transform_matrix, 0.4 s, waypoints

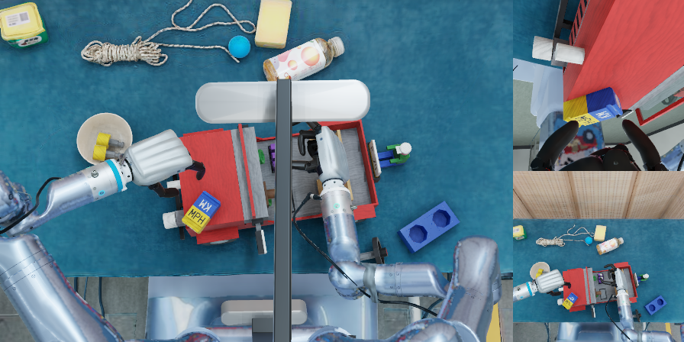R 410 -42 154, 36 93 0, 93 -36 0, 57, tips -36 92 122, -52 136 137, -53 87 95, -55 85 65, -70 83 53. L 314 146 192, -47 -43 -77, 53 -84 15, 41, tips 23 97 120, 45 127 140, 38 76 82, 48 75 63, 62 70 51. Camera 49 14 1346, 25 0 -97, 0 -100 0
right matrix: -0.003 0.935 0.356 0.410 0.000 -0.356 0.935 -0.042 1.000 0.003 0.001 0.154; gripper: 0.057; thumb: -0.036 0.092 0.122; index: -0.052 0.136 0.137; middle: -0.053 0.087 0.095; ring: -0.055 0.085 0.065; little: -0.070 0.083 0.053
left matrix: 0.711 0.527 -0.466 0.314 0.337 -0.836 -0.432 0.146 -0.617 0.150 -0.772 0.192; gripper: 0.041; thumb: 0.023 0.097 0.120; index: 0.045 0.127 0.140; middle: 0.038 0.076 0.082; ring: 0.048 0.075 0.063; little: 0.062 0.070 0.051

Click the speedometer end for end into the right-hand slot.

right matrix: -0.006 0.933 0.360 0.410 0.000 -0.360 0.933 -0.043 1.000 0.006 0.002 0.155; thumb: -0.036 0.093 0.121; index: -0.052 0.135 0.137
left matrix: 0.837 0.224 -0.499 0.304 0.112 -0.963 -0.244 0.130 -0.535 0.149 -0.832 0.196; gripper: 0.056; thumb: 0.024 0.096 0.122; index: 0.045 0.131 0.140
